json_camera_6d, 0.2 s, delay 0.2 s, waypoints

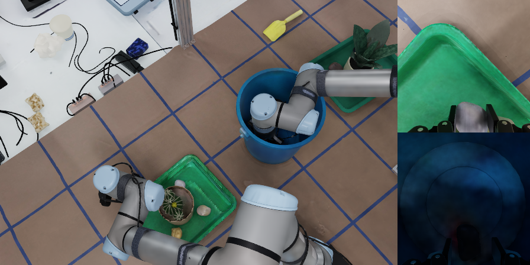R 242 26 1471, 19 33 92, 73 58 -36, 50. L -179 241 1411, 24 37 90, 6 -93 37, 38. Camera 1454, -4 -38 -93
{"right": {"position": [0.242, 0.026, 1.471], "rotation": [0.656, -0.743, 0.135, 0.731, 0.580, -0.359], "gripper": 0.050}, "left": {"position": [-0.179, 0.241, 1.411], "rotation": [-0.969, 0.040, 0.245, 0.055, -0.927, 0.371], "gripper": 0.038}}

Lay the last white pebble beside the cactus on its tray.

{"right": {"position": [0.240, 0.033, 1.480], "rotation": [0.652, -0.745, 0.143, 0.734, 0.572, -0.365], "gripper": 0.050}, "left": {"position": [-0.177, 0.248, 1.419], "rotation": [-0.968, 0.042, 0.248, 0.055, -0.926, 0.373], "gripper": 0.000}}
